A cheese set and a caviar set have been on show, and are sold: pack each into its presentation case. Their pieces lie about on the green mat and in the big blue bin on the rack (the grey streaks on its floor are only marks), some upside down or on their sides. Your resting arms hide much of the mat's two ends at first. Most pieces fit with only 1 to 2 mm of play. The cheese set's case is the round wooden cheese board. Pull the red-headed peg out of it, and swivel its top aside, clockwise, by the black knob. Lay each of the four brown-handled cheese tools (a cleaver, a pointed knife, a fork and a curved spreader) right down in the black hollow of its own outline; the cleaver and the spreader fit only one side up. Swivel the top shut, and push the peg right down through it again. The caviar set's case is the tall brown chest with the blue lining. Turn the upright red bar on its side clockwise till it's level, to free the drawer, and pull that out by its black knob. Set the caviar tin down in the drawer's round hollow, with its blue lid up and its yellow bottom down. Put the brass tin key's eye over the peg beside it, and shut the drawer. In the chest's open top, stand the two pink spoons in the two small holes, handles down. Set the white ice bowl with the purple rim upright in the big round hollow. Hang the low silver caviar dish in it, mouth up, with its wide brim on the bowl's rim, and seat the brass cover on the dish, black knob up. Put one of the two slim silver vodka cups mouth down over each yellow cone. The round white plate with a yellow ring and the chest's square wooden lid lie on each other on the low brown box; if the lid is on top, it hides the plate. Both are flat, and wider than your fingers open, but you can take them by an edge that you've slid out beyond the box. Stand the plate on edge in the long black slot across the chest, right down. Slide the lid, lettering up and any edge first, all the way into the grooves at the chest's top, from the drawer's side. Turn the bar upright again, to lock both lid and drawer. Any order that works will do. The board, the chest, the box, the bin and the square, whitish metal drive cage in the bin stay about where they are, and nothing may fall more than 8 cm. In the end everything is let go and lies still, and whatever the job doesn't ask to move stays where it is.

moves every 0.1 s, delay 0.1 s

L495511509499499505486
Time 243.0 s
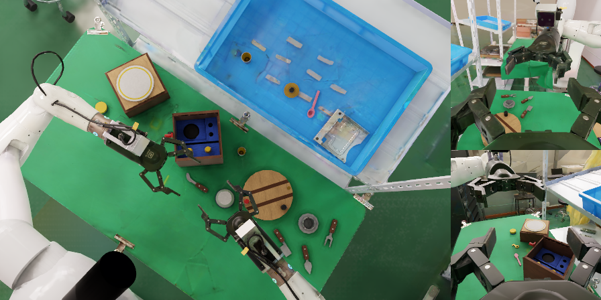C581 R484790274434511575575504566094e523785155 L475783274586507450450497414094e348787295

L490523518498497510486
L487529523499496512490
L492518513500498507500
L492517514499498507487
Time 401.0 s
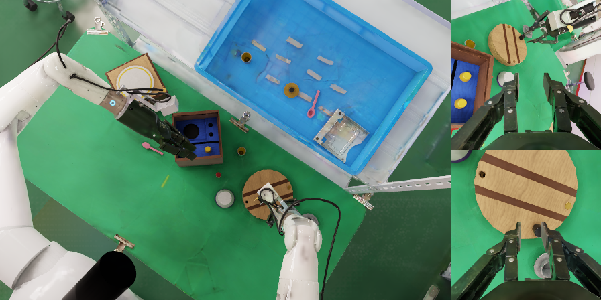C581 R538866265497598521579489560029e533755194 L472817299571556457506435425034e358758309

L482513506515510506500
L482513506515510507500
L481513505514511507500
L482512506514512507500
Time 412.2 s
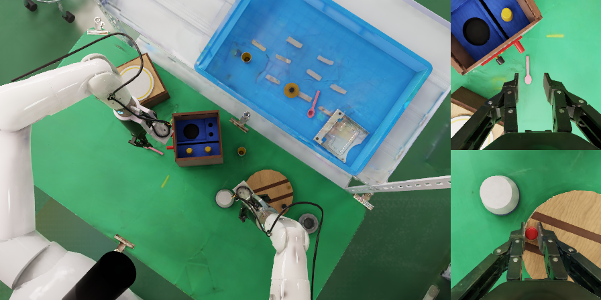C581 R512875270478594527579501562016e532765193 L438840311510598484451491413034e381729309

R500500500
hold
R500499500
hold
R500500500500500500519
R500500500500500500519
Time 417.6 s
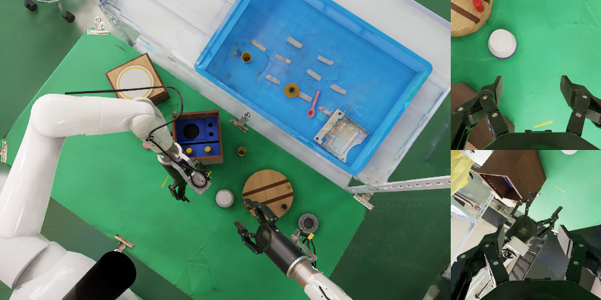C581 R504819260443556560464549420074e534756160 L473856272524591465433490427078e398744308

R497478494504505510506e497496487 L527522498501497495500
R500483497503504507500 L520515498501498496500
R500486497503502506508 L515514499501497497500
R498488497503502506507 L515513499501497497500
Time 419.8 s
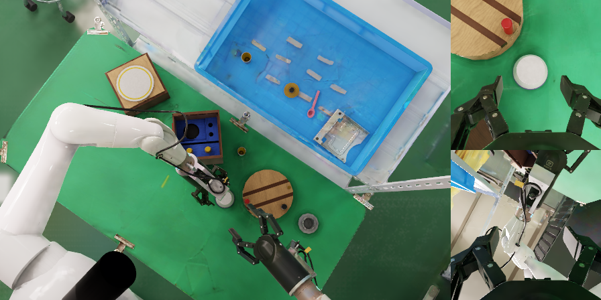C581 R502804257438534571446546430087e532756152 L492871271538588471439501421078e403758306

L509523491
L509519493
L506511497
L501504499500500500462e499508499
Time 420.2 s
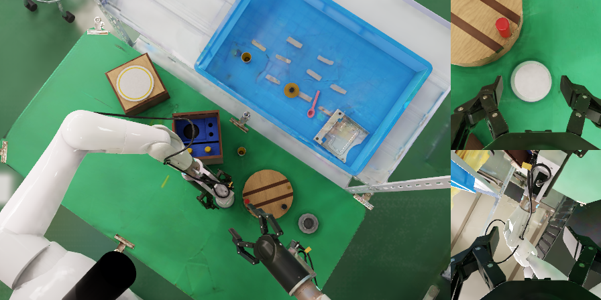C581 R502803257438534571446547430087e532756152 L495879268538588471439500421078e407763304

L500500501500499500462e497505500
L499500501500499500472
L499500500500500500485
L500500500500500500485
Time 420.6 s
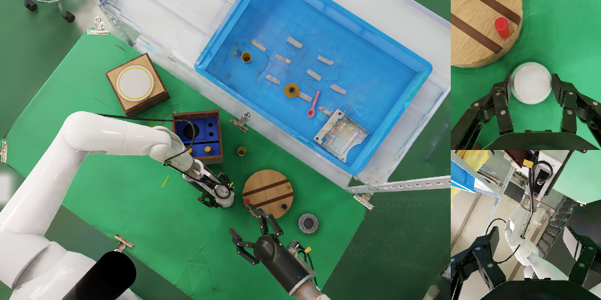C581 R502803257438534571446547430087e532756152 L495880268538588472439501421056e407765303

L500500501500500500485
L500484501
L500468500
L502474501
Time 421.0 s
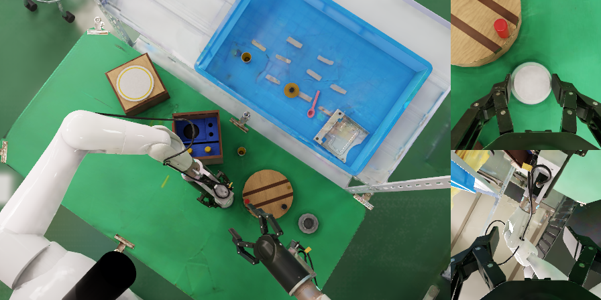C581 R502804257438534571446547430087e532756152 L495876268537588471439500421056e406763304

L501491500
hold
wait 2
L500500500507517494490
L500500500515533488490
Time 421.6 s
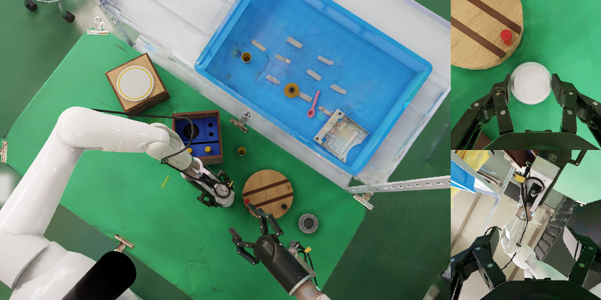C581 R502804257438534571446547430087e532756152 L495872268538588471435504424056e406760305

L499500501517537487490
L500500500518538487490
L501500501518538486490
L500500500517538486490e495512500
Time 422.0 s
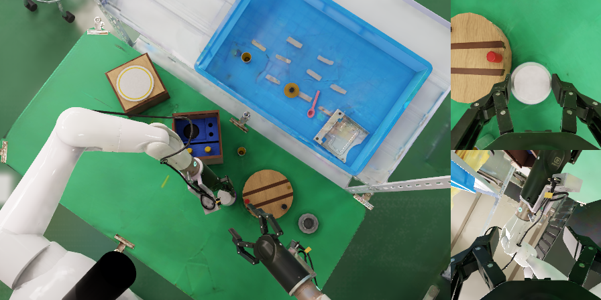C581 R502804257438534571446547430087e532756152 L494872268539588473409533475056e404762305

L494486501509526490490
L490472502501514493490
L491468503499509494490
L490468502499510494490
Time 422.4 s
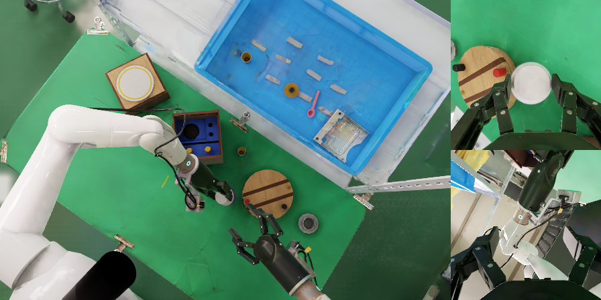C581 R502804257438534571446547430087e532756152 L491866269542585468413547511056e399763307

L489466502499511493490
L491470504499508493490
Re501495503 L491470503500508492490
Re501495503 L489467502500510491490
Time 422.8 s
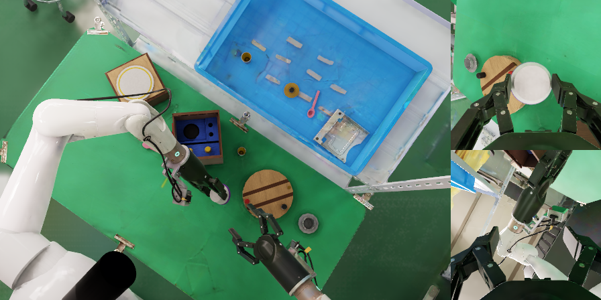C581 R502804257438534571446546430087e532756152 L487853270545581462420556524056e392760309

R501497501 L491471503500508492490
L491471503501508491490
R500502499 L490467502501510489490
L492472502501507491490
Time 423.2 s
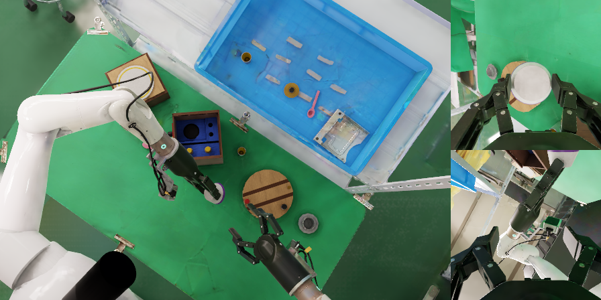C581 R502803257438534571446547430087e532755152 L483841270549575456433565536056e384759311

L492473503501506491490
L490468502502509488490
L492475503501506491490
L492475502502505491490
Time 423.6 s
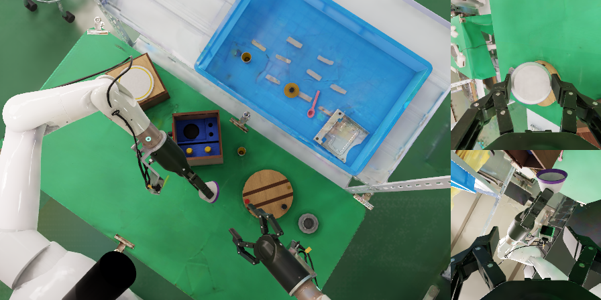C581 R502803257438534571446546430087e532755152 L479830271555568452448573544056e376758311

L490469502503507487490
L492476502502505490490e485505499
R487500508500495500500 L493481502501504493490
R474500516501490499500 L492479500503506491490
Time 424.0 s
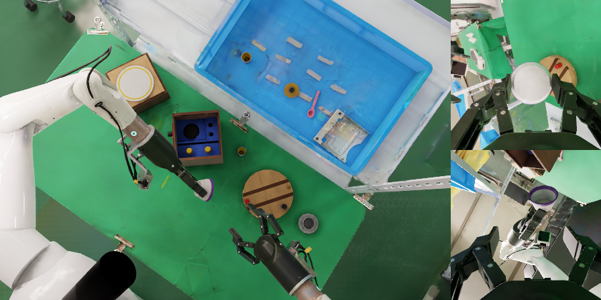C581 R501803257438534570446547430087e533755154 L476820272560562449463578551056e369758311

R470500519501488499500 L493477502503505490490
R480500512500492499500e505497525 L495486501501503494490
R483500510500494499500e503495518 L496489501501502495490
R486498511501495499500 L496488501502502494490
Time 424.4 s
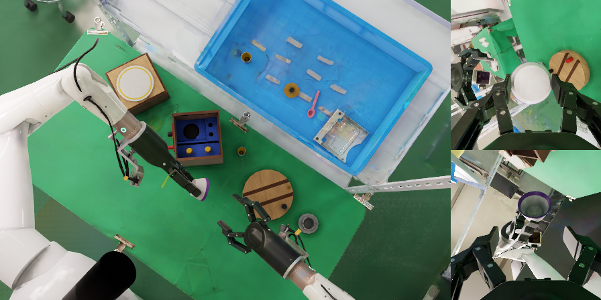C581 R492804263430535562456547424087e535755164 L474813272563557447475579555056e365759310

R486498511502495499500 L496489501501502495490
R488500509501496499500 L497491500501502496490
R490501507500497499500 L498493501501501497490
R493501506500497499500 L498494500501501497490
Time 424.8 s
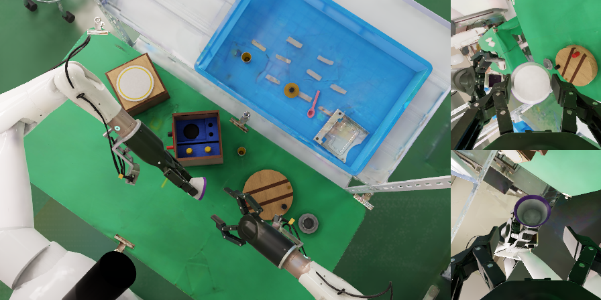C581 R487803266427535558461549422087e535755170 L473809273565554447481580558056e362759310

R494501504 L498495500
R493501504500498500500 L498495500501501498490e495495500
R494501504500498500500 L498494501501501497490
R494501504500498499500 L499495501
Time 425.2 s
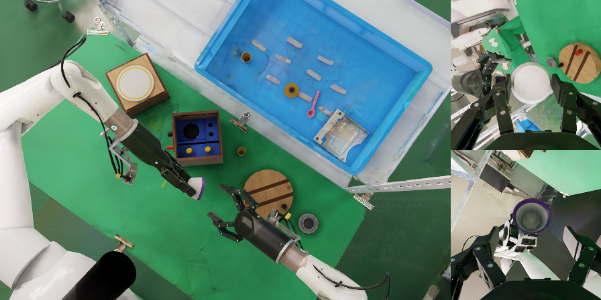C581 R484803268425535556464550421087e535755173 L472807273566552446485579559056e361758310

R496501502 L500497501
hold
hold
hold
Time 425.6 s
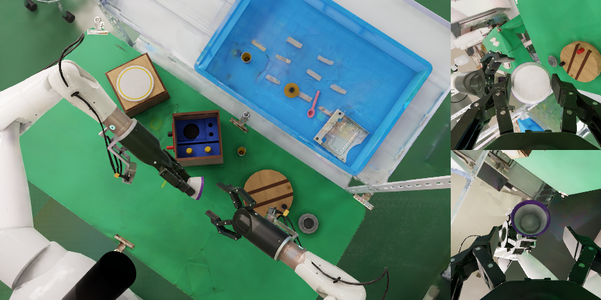C581 R483803269424535555466550421087e535755174 L472806273567552446486579559056e360758310

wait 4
R493503505500499501500
R487505509
R485506509
R488504507
R490503506
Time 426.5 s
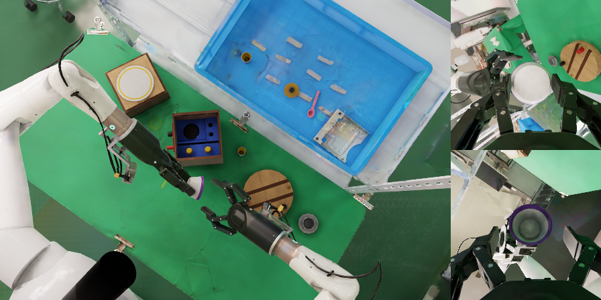C581 R479805272424535554466550420087e535756175 L472806273567552446486580559056e360758310

R492502505
R493502504
R493502504
R493503504
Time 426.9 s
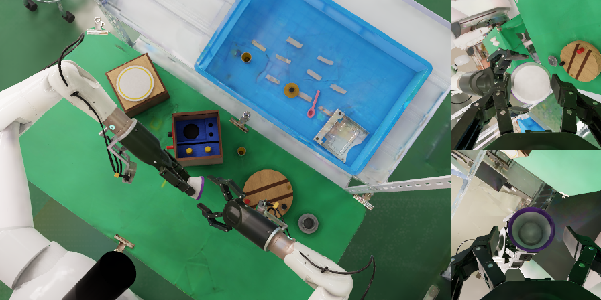C581 R476806274424535555466550420087e535757176 L472806273567552446486579559056e360758310

R493503504
R495501502
R497500500500499500467
R499500499500499500467
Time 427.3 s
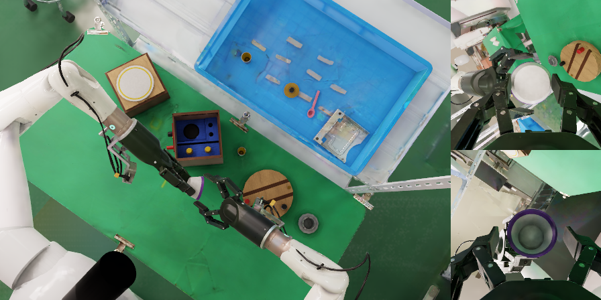C581 R474807275424535554466550420083e535757176 L472806273567552446486580559056e360758310

R499500499500499500476
R499499499501500500488
R499499499501500500488
R499499500500500500488
